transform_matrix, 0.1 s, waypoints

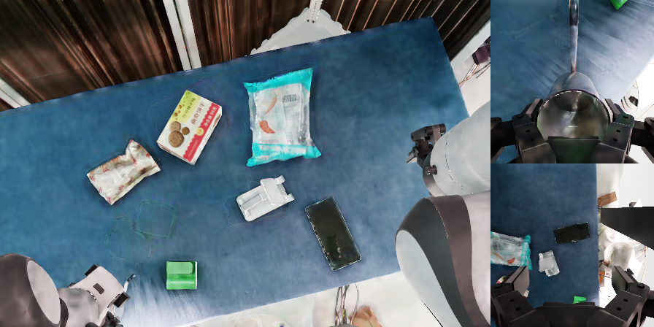R 335 -256 517, 1 1 -100, -100 4 -1, 85. L 279 319 88, 0 0 -100, -82 -58 0, 62. Camera 252 17 1245, 23 -5 -97, -21 -98 0
right matrix: -0.035 -0.999 0.009 0.335 -0.999 0.035 0.006 -0.256 -0.006 -0.009 -1.000 0.517; gripper: 0.085
left matrix: 0.579 -0.816 0.003 0.279 -0.816 -0.579 -0.003 0.319 0.004 -0.001 -1.000 0.088; gripper: 0.062

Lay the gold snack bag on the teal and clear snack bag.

left matrix: 0.797 -0.604 0.004 0.278 -0.604 -0.797 -0.001 0.318 0.004 -0.001 -1.000 0.086; gripper: 0.022
